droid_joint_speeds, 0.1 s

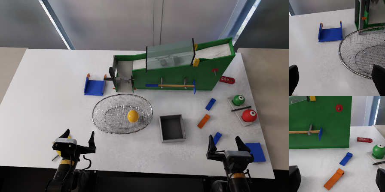R joints 4 0 0 2 20 1, 180 -290 186, 97 3 -24, 3 -100 -2, 100. L joints 1 3 0 -4 24 7, 176 302 160, 92 4 -38, 0 -99 -12, 100. Camera 3 0 875, 46 5 -89, 6 -100 -2

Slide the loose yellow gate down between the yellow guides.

[0.00, 0.00, 0.00, 0.00, 0.00, 0.00, 0.00, 0.33, 0.60, -0.24, 0.02, 0.11, -0.14, 0.00]
